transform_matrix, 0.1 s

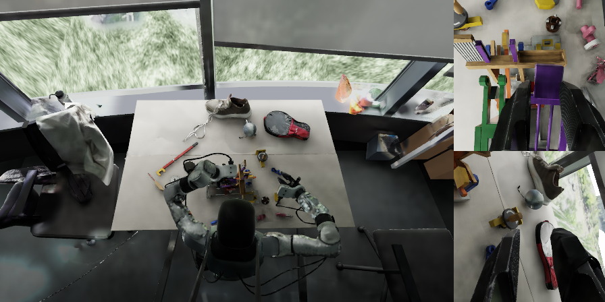R 296 -197 201, 76 56 -33, 54 -25 81, 25. L 257 21 201, 5 -64 -77, -100 -6 -1, 21. Camera -92 37 1154, 46 1 -89, 7 -100 2
right matrix: -0.372 0.536 0.758 0.296 0.790 -0.246 0.562 -0.197 0.487 0.808 -0.332 0.201; gripper: 0.025
left matrix: 0.034 -0.998 0.048 0.257 -0.769 -0.057 -0.637 0.021 0.639 -0.015 -0.769 0.201; gripper: 0.021

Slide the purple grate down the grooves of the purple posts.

right matrix: -0.445 0.527 0.724 0.293 0.775 -0.179 0.606 -0.184 0.449 0.831 -0.329 0.207
left matrix: 0.048 -0.998 0.032 0.266 -0.713 -0.057 -0.699 0.016 0.700 0.010 -0.714 0.225; gripper: 0.000
